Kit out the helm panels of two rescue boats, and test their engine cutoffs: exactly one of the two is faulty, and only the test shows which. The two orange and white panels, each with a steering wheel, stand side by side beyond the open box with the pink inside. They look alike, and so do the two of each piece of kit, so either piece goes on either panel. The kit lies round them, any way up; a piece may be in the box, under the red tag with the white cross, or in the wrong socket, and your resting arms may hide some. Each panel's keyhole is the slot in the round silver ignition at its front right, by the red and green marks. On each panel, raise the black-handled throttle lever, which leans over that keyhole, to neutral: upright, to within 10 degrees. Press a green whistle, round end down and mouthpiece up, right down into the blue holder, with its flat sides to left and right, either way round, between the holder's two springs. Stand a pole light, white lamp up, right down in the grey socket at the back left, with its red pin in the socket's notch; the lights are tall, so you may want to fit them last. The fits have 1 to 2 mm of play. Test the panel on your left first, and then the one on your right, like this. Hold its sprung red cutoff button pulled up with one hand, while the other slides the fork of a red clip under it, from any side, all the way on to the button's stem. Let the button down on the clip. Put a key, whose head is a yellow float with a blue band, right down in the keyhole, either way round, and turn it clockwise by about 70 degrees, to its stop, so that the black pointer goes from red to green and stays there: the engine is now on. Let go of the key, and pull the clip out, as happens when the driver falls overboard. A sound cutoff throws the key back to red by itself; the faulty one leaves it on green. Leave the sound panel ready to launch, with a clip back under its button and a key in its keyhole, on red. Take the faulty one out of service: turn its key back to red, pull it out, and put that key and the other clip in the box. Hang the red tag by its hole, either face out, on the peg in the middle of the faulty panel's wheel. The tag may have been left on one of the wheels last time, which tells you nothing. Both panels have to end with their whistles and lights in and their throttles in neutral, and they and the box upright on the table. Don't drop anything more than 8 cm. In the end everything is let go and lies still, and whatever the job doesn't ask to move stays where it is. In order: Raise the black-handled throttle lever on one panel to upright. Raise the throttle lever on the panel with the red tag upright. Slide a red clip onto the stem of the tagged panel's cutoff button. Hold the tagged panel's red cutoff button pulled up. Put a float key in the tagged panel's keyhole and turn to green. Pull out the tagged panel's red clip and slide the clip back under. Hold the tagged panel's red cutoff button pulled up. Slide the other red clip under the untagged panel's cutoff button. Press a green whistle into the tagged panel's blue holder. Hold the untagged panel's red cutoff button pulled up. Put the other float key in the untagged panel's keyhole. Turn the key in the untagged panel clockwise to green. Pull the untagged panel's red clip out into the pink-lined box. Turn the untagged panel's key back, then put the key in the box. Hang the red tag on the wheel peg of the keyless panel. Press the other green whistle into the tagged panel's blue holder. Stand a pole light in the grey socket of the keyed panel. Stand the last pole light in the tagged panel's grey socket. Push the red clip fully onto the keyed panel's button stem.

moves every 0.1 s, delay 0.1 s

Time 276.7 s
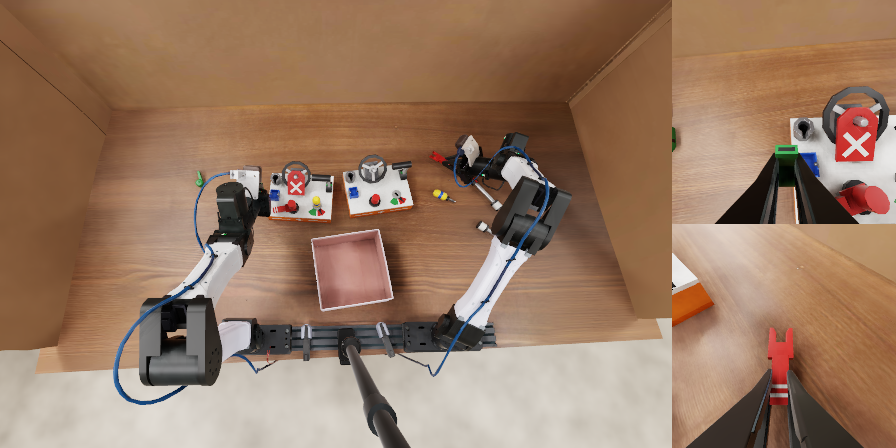C572 R590717377435556552559495580013 L451693343503554584600501496014

R500502499 L516508506509499497490
R500502499 L512517501502499498490
R500502499 L510518501
R500502499 L508515501
R500502499 L508513501
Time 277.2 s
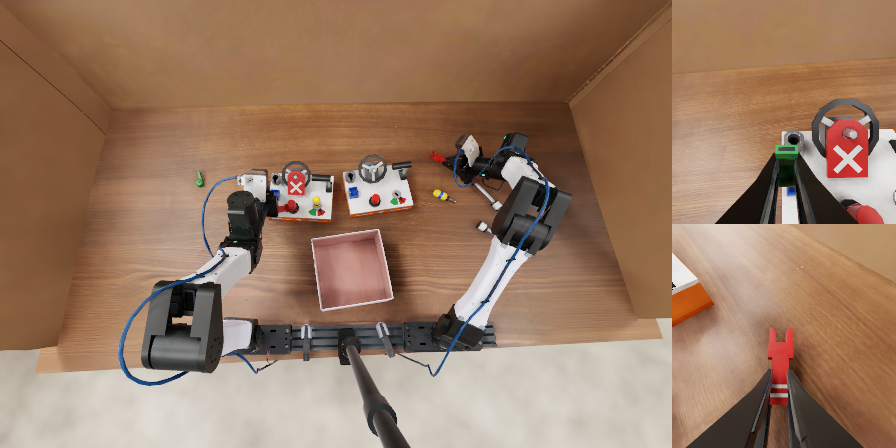C572 R590717377435556552559495580013 L455694345503543590600500497014

R500502499 L507513501
R500502499 L507514501497499498490
R500502499 L506513500497500498490
R500502499 L505510500
R500502499 L505507501
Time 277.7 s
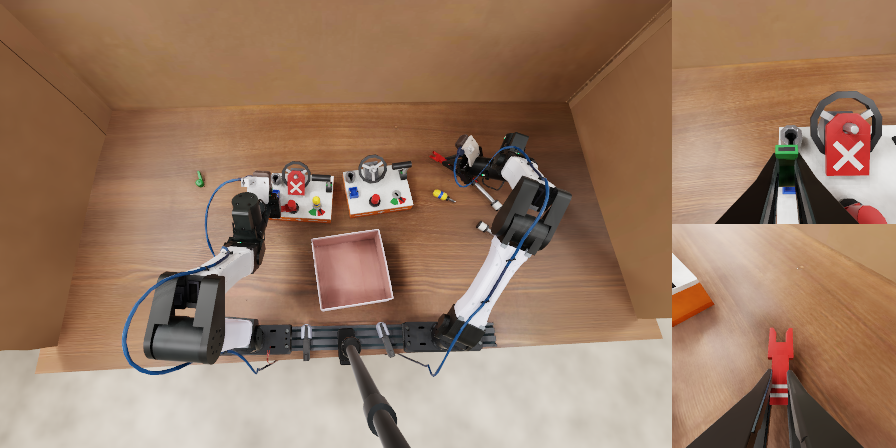C572 R590717377435556552560495580013 L456697345502544590600500497014

R500502499 L505507501
L505506501
R500502499 L505506501
R500502499 L505505501
L503502501
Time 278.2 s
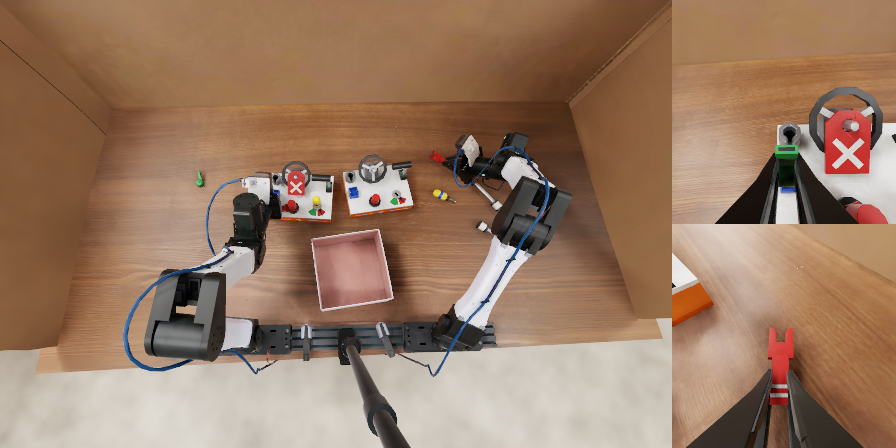C572 R590717377435556552560495580013 L456698345503545589600499497014

L501499502
L500498502
L500498502
L500498502
L500498502
L500497502
L500497502
L500497502
L500497502
L501501502
L502504501
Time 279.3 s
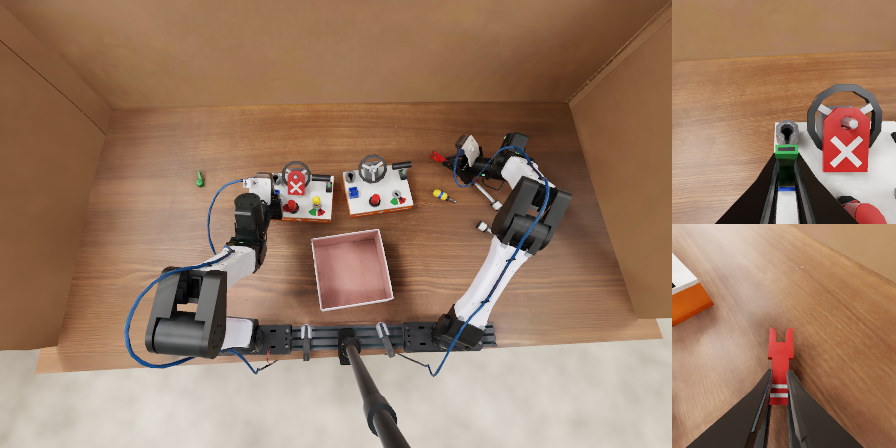C572 R590717377435556552560495580013 L457699345503546589600498497014

L502506501499500500490
L502507500
L501506500
L501505500
L500504500499500500490
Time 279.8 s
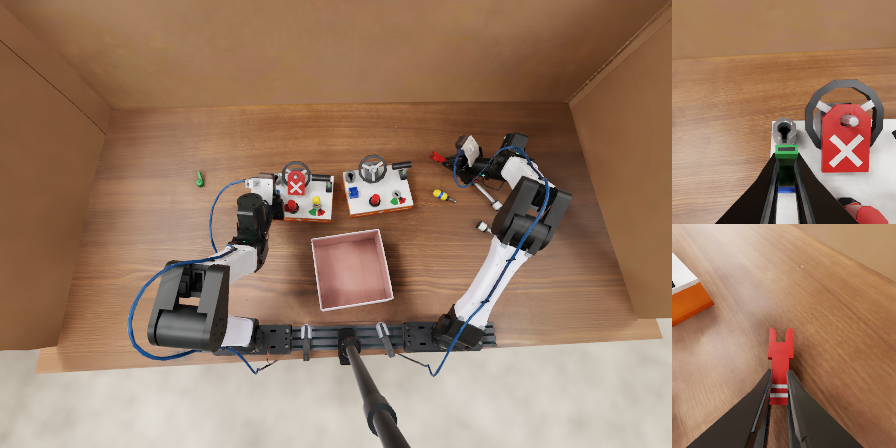C572 R590717376435556552560495580013 L458701345504546589600499497014

L499503499
L499504499498500500490
L499505499
L499509497498499501490
L499513496497499501490
L499514495
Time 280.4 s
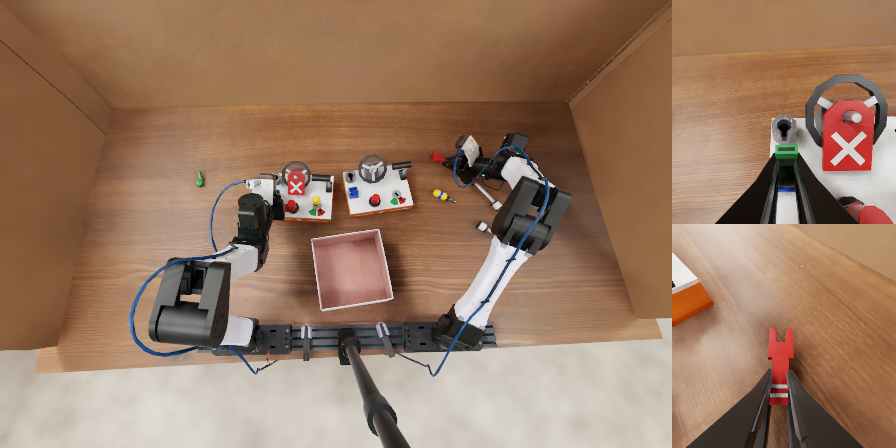C572 R590717376435556552560495580013 L458703345503547588600499497014

L499515493
L499516491
L499516489497500500490
L499515489496500500490
L499515489495500501490
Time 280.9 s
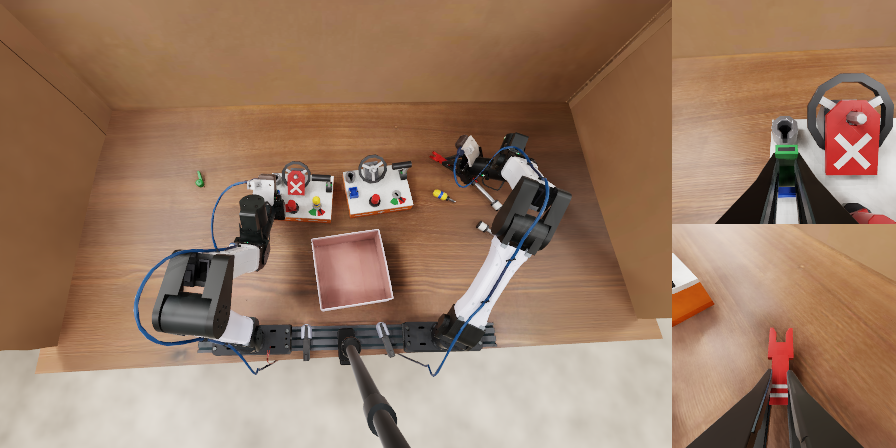C572 R590717376435556552560495580013 L458703346503545589600499497014

L499514492495500501490
L500513495495500501490
L500513495495500501490
L499512495496500500490
L499511495496500500490
L499508496496500500490
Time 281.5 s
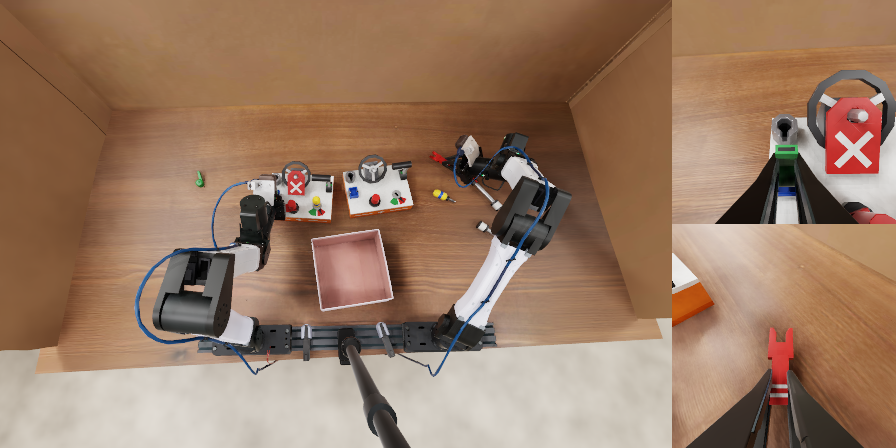C572 R590717376435556552560495580013 L458704346503546589600499497014

L500504498497500500490
L500503498
hold
hold
hold
R494496492500498500490 L500500500500500500532
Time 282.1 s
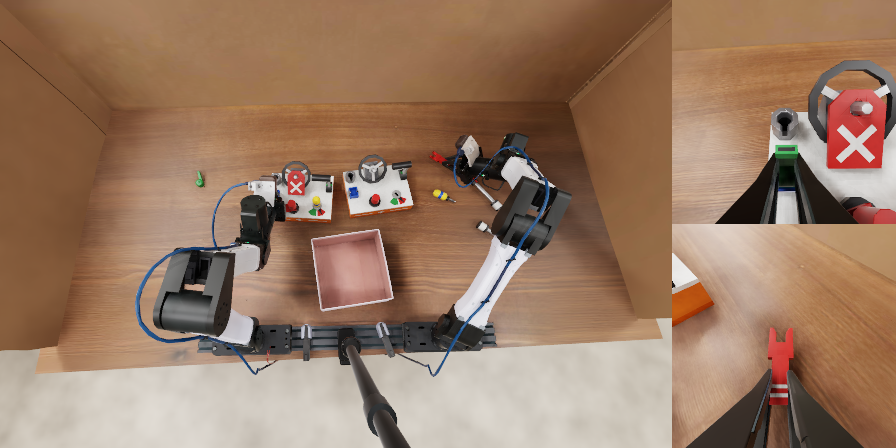C572 R590717376435556552560495580013 L458706345503548588600499497014

R487491483500496500490 L500499500500500500532
R482481475501494500490 L500494495500500500522
R481464474504492498490 L499488490
R481457475506491497490 L499481487
R481453476509490497490 L499480485503502500500
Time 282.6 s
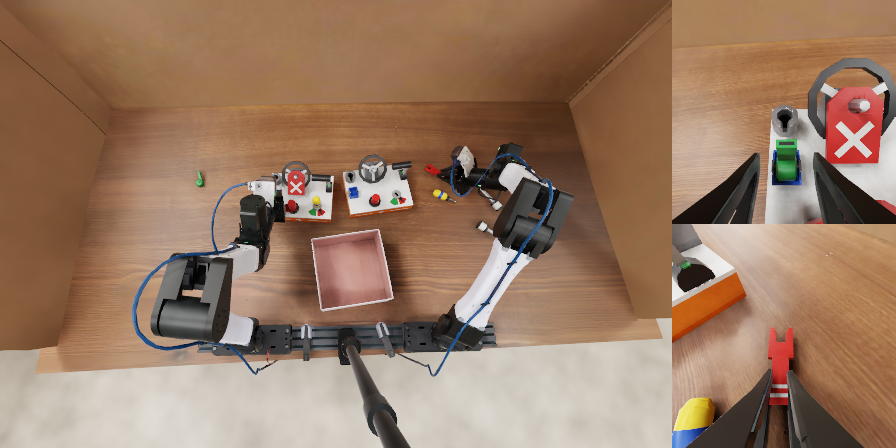C572 R585719366431557545557504582013 L458704344503549587600499497044

R480454474509490497490 L499486482500504501500
R479457473509490497490 L499491480498506501500
R476460472508490498490 L503487483498511502500
R474462472508489498490 L505485484499516503500
R473465471508489498490 L507481487500519503500
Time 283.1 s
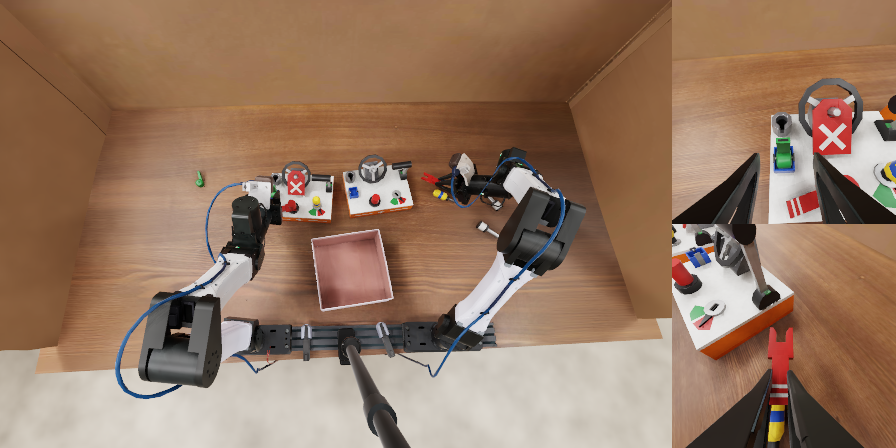C572 R578707352427557538548502588013 L458696338508551586600500491044

R469471473508489498490 L512475492501521503500
R466476473508490499490 L516469497503522502500
R464481474507490499490 L518466501505522502500
R462488478506491500490 L521467501505522502500
R461493483507492499490 L523469500504523502500
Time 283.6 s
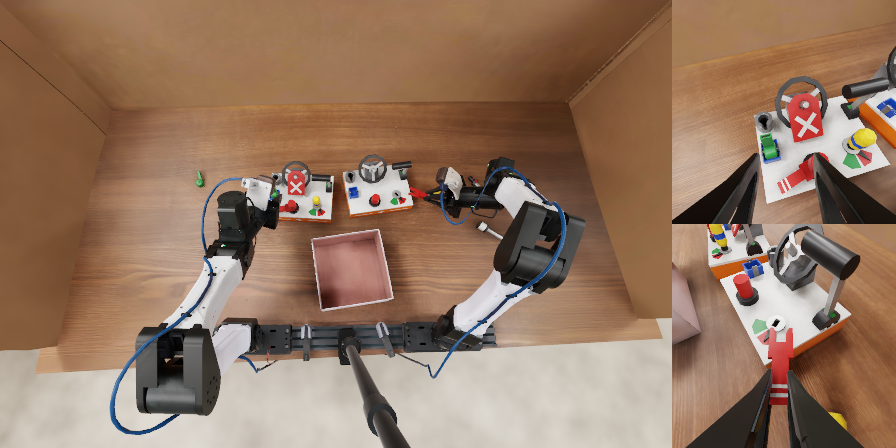C572 R567704340424557531538501592013 L462689335525554580596500471044

R463496485505493500490 L522470500504522502500
R466498487502495501490 L528468501505524502500
R469499491502496501490 L533467502505526502500
R478495495502498501490 L540470504504529502500
R488489498 L547475504503531502500
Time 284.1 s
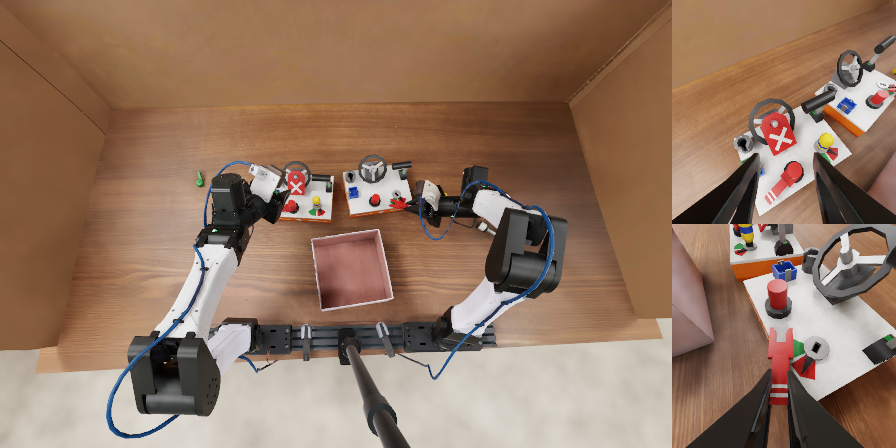C572 R554709334422556526530497595013 L471679336543556571585501448044

R495486502 L535484502503523502500
R497485503504500500490 L535488502503522501500
R497485503504499500490 L539490502502524501500
R497485502504499500490 L533492503502520501500
R497488502504499500490 L535495503503521500500
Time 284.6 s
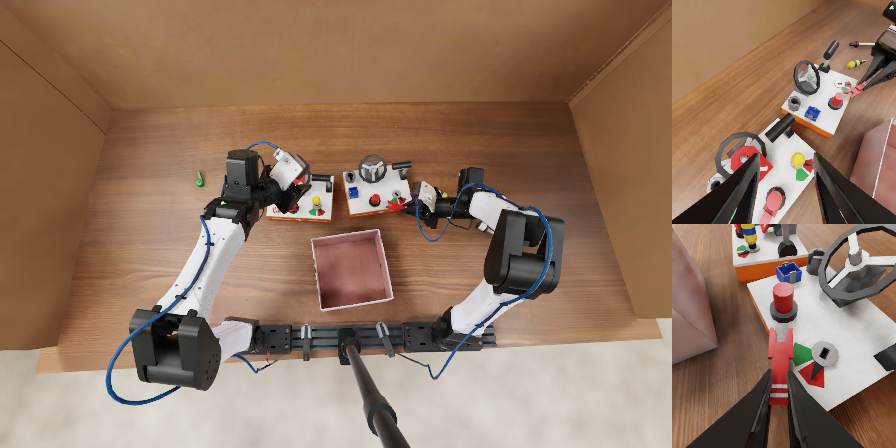C572 R552708334422556527530497595013 L487674337561559553565502424044

R497493501 L539498503502522500500
R498497500 L535500502502520500500
L536504501502521500500
L538506502502522500500
L536507502502520499500
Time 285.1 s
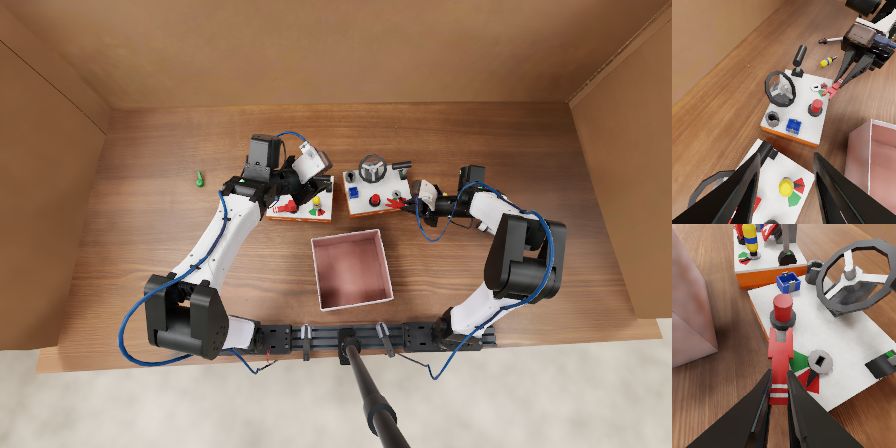C572 R552706334421555527530495595013 L498675339569561540549502413044

L536513500501520499500
L537515500501520499500
L537516500501520499500
L536522498501520499500
L534524498501520498500
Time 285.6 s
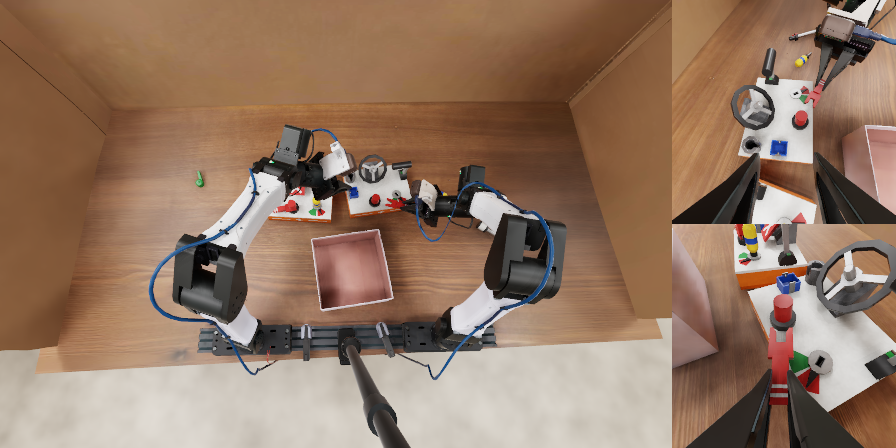C572 R551706334421555527530495595013 L514683340574564521526501403044

L532524498501519498500
L530526497501518498500
L527524497501516498500
L521518497501513497500
L517516496501511497500
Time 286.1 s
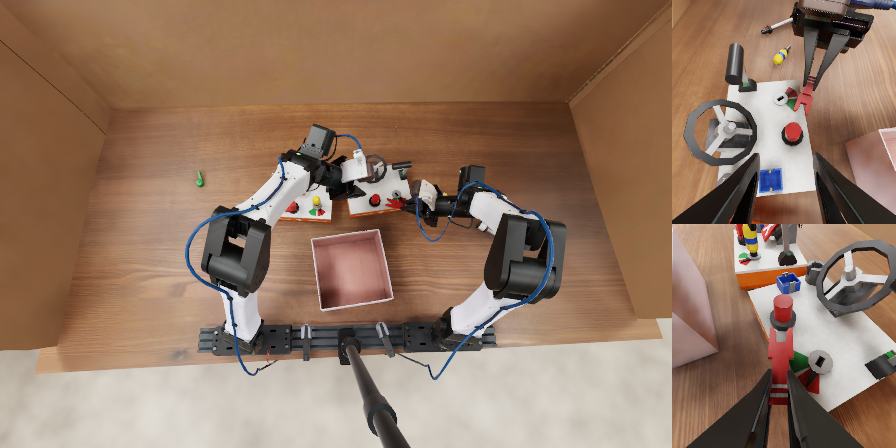C572 R551706334421555527530495595013 L524694340576565506508500400044

L515514497501510497500
L514513496500510497500
L513513496499509497500
L511511496500508497500
L510509496500507496500
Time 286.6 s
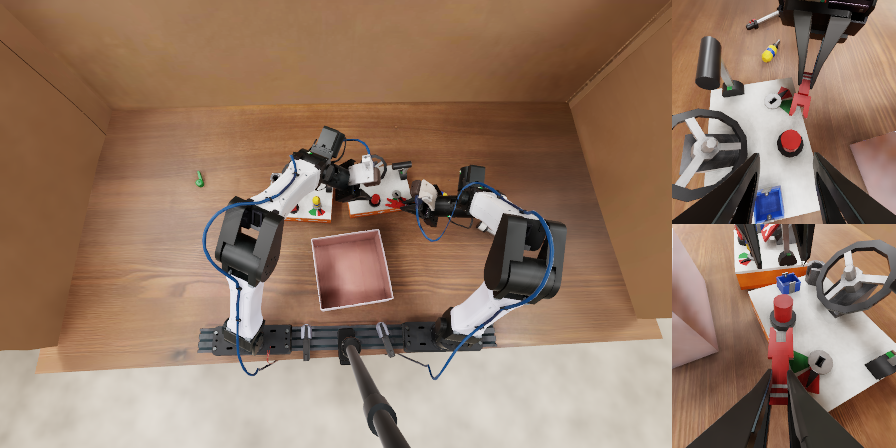C572 R551706334421555527530495595013 L527699340575566501501500400044

L509508496500506497500
L509509496499506497500
L510509497499506497500
L509508496499506497500
L507506496499505497500
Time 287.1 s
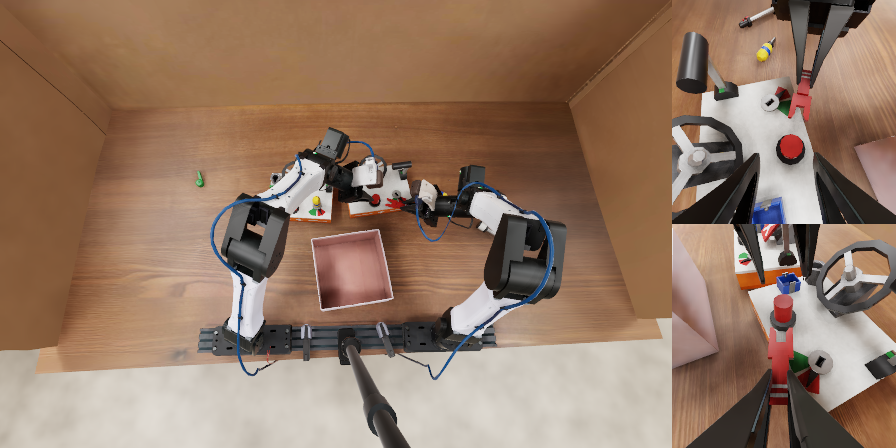C572 R551706334421555527530495595013 L529702340575566498497501400044

L505503496499504496500
L504502497499503496500
L504502497499503496500
L504502497499503497500
L503502497499503497500
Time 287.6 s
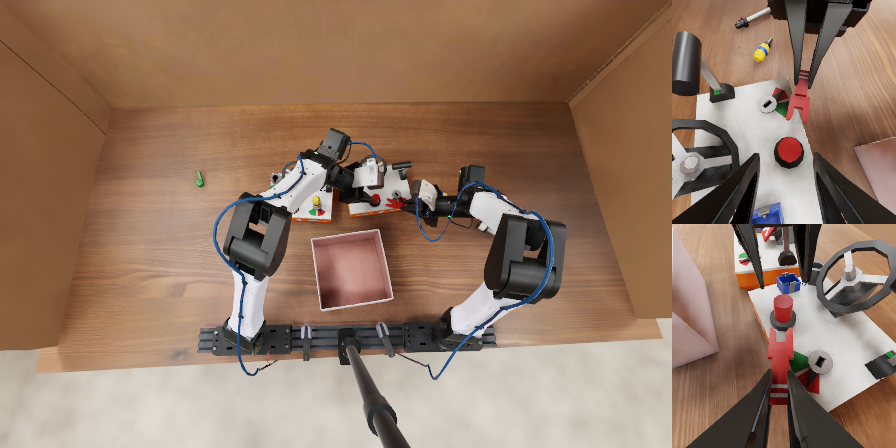C572 R551706334421555527530495595013 L530702339576565496495500400044

L502501499
hold
L501498501
hold
hold
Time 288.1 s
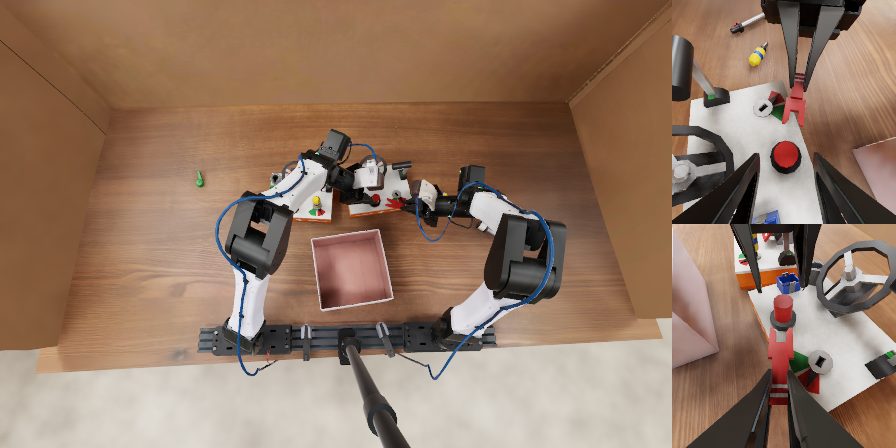C572 R551706334421555527530495595013 L531703339577563494493500400044

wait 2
L502506500
L506511500
L508515499
L508517496
L506515495
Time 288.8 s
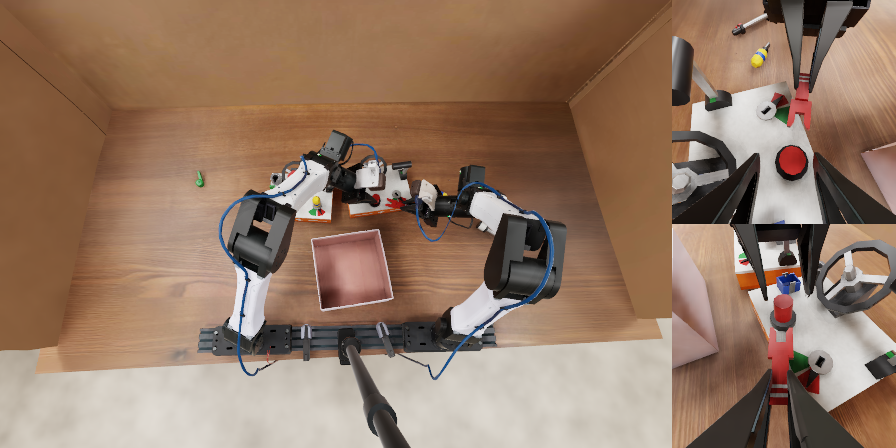C572 R551706334421555527530495595013 L533705340578562495492502400044

L503514495498498502500
L500512495497498503500
L498512494496498503500
L497513493496498504500
L497512493496498504500
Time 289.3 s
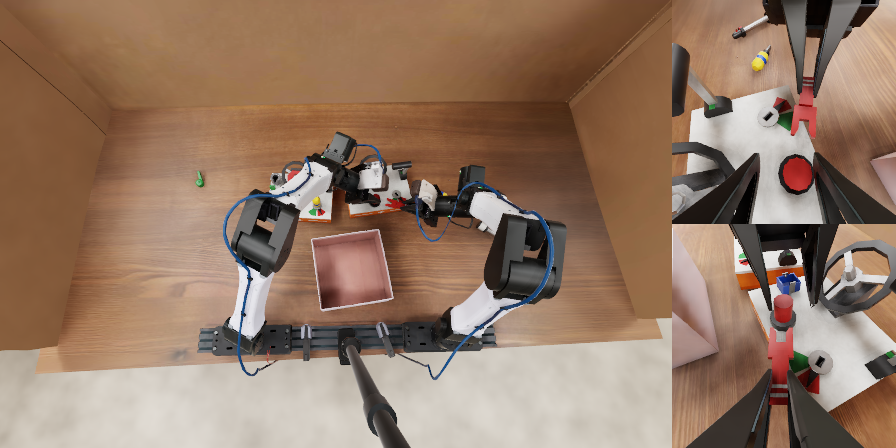C572 R551706334421555527530495595013 L535706340579561496491504400044

L497512493496498503500
L496512494496498503500
L496511494496498503460
L497508496498499503460
L498504500500499502478
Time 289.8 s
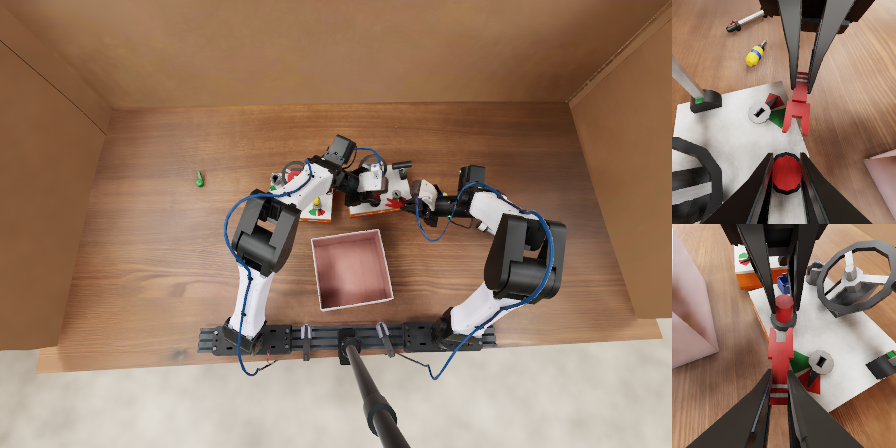C572 R551706334421555527530495595013 L535707339578562494492500400023

L498505500500499502478
L498505500500499502478
R497500501 L498505500
R494501502 L498505500
R492501503 L500496502502499501490
R494502503 L501490504
R496503501 L501485505504499500490
R497503501 L502481507504499499490
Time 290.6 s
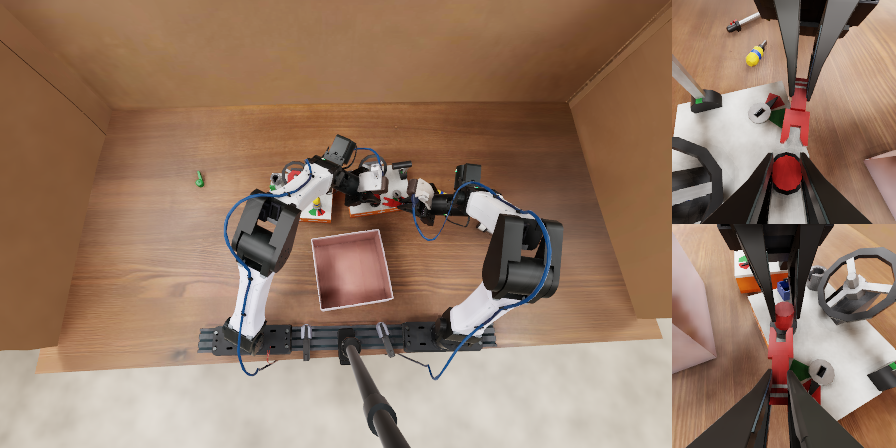C572 R549706335421555527529495596013 L535707339578562494492500400023

R498504500 L502481507504499499490
R498505500 L502481506504499500490
R498507500 L501480505504499500490
R498508499 L501481504503499500490
R498510498 L500482503502499500490
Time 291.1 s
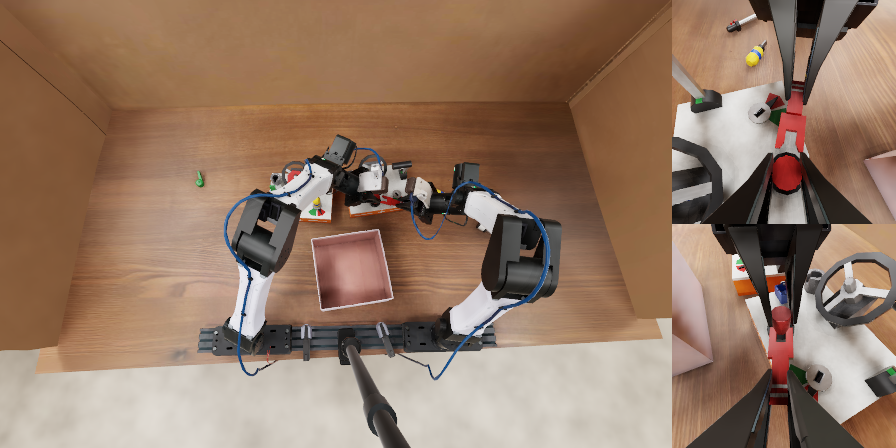C572 R548705336421554528529494595013 L535707339578562494492500400023

R497511497497501500490 L500484502
R497512496497501500490 L500487502502499501490
R497513495496501500490 L499490500501499501490
R498513495496501500490 L499490501
R499512495496501499490 L499490501
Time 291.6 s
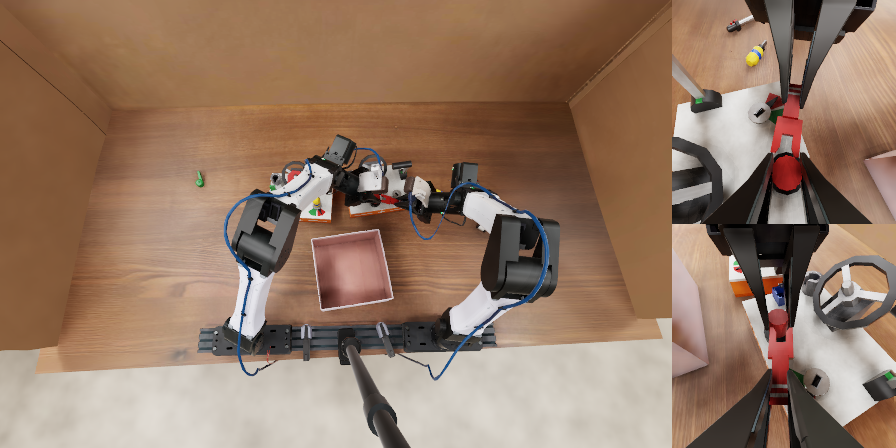C572 R547705337421554529530493595013 L535707339578562494492500400023

R499512495496501499490 L499490500
R499512495496500499490 L499490500
R499511495497500499490 L499490500
R499511496 L499490501
R500510496 L499490501
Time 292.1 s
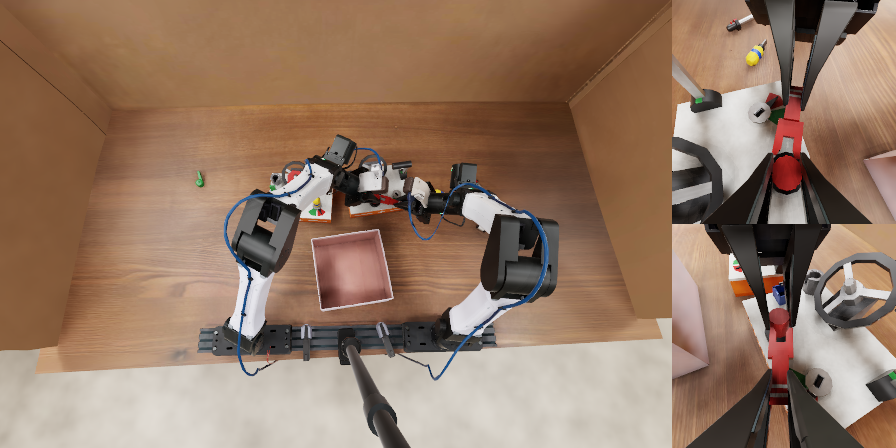C572 R547706336421554529530493595013 L535707339578563494492500400023

R500508497497500500490 L499490502
R501506497 L499490502
R501503499 L499491502
L500493502
L501494502
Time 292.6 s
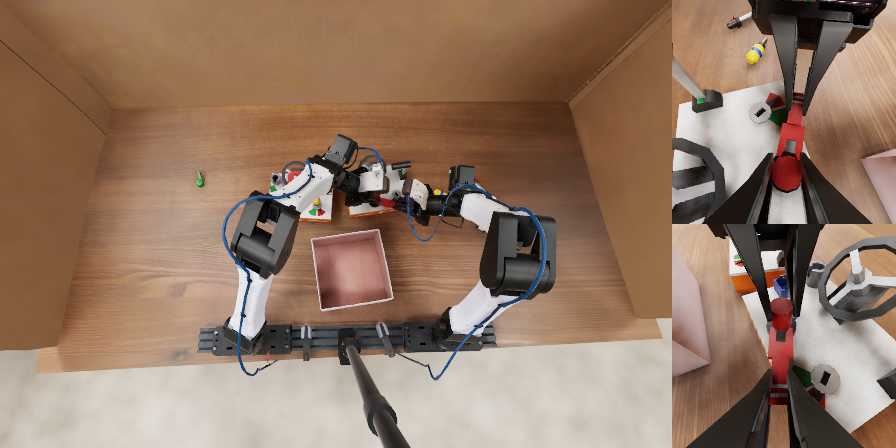C572 R547708335421555527530496595013 L535706338576564495493500400023

L501495501
L501495501
L502495501
L502495500
L502496500
L502496500
L501497500
L501497500
L501497500
L501497500
L501497500
L501497500
L501497500
L501497500
L501498500
L501498500
R501499501 L501496500
R503499502 L501494500
R502499502 L501494500
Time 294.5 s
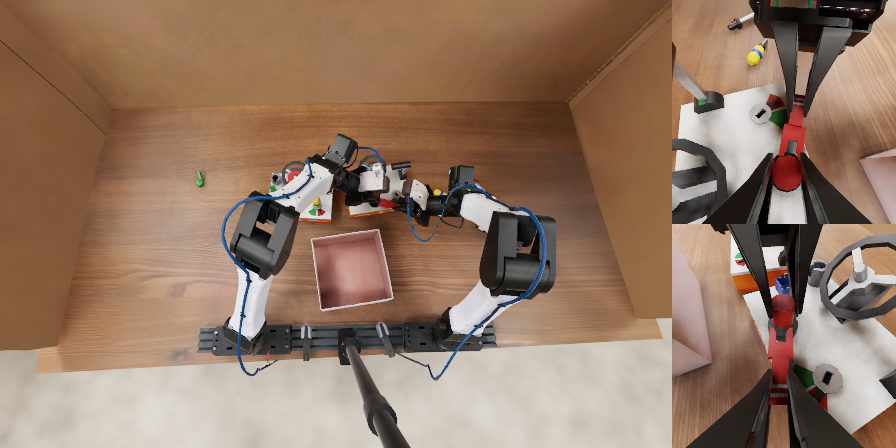C572 R547709335421555526530496595013 L535706338576564495493500400023

R502499503 L502496501
R502498502 L501498500
R502498502 L501498500
R502498502 L501498500
R502498502 L501498500
R502498502 L501498500
R501498502 L501498500
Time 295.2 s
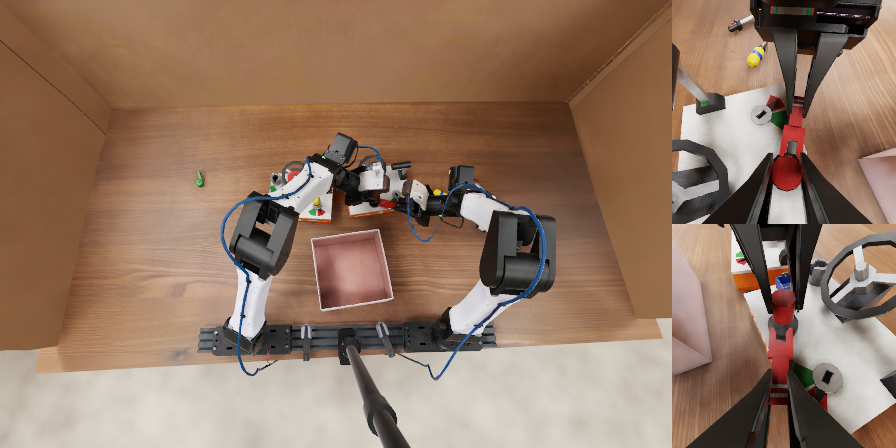C572 R547709335421555526529496596013 L534705338576564495493500400023

L501498500
L501498500
L501498500
L501498500
L502498500
R498501500 L501498500
R496502499 L501498500
R495503499 L501498500
R495504497 L501498500
R495505496 L501498500
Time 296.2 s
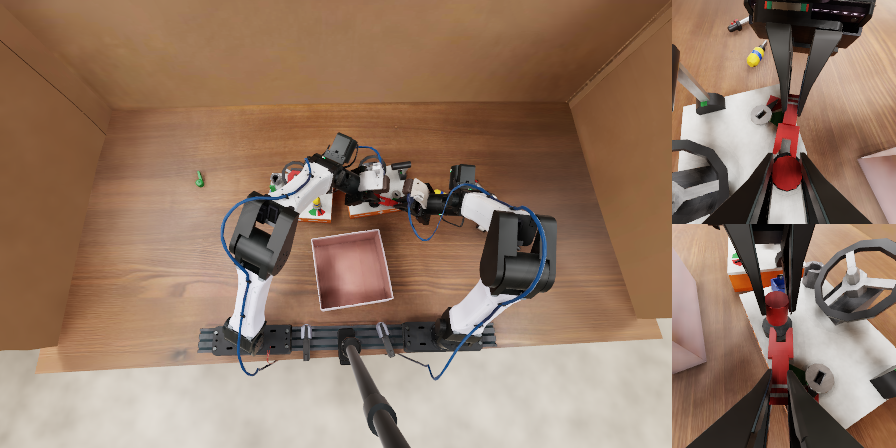C572 R547708336421555528529494595013 L534705338576564495493500400023

R494506495 L501498500
R493506494 L501498500
R492507493 L501498500
R491507493 L501498500
R490507492497499500490
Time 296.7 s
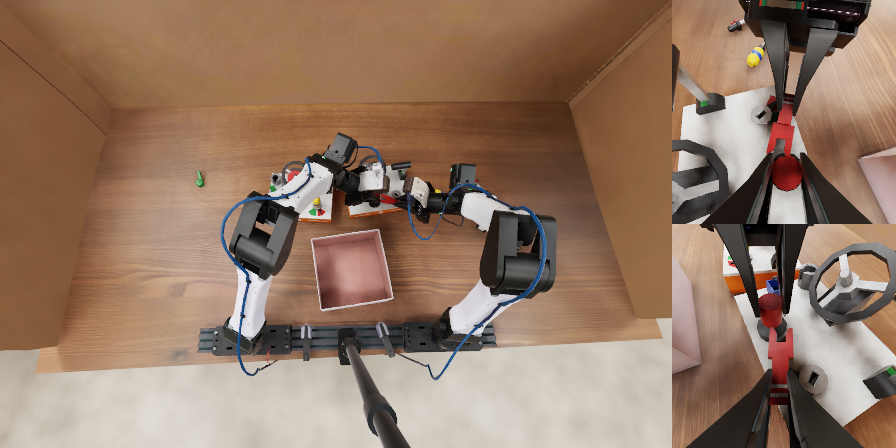C572 R547708338421554530531493595013 L534705338576564495493500400023

R487507493497499500490 L501499500
R484507493497498500490
R482507493496498500490 L502499500
R480507493496498500490 L502499500
R479506491496498501490 L502499500
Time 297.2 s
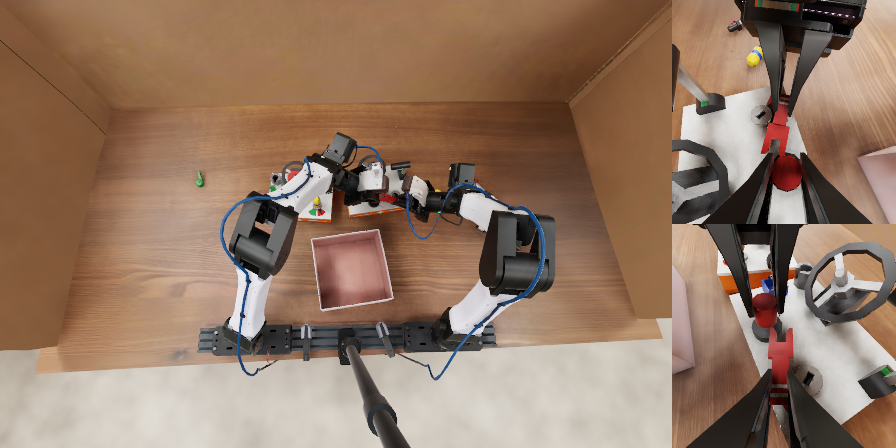C572 R546708339422555531531491595013 L534705338577564495493500400023

R482504492496498502490 L502499501
R482503490496498502490 L501499501
R484503489496498502490 L501499501
R485503488496498502490 L501499501
R488503488496498502490 L501499501
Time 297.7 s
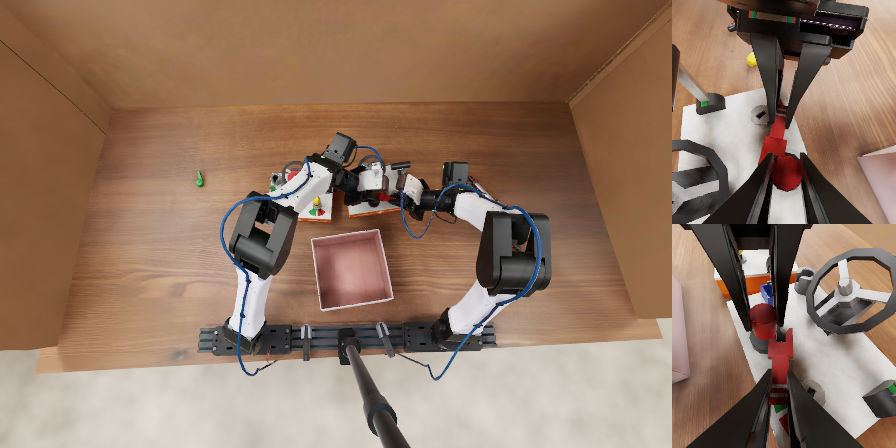C572 R543708340423555531532491594013 L534705338577564495493500400023

R488503488496497502490
R489504488497497502490
R489503488497497502490
R489503488497497502490
R490503488497497502490
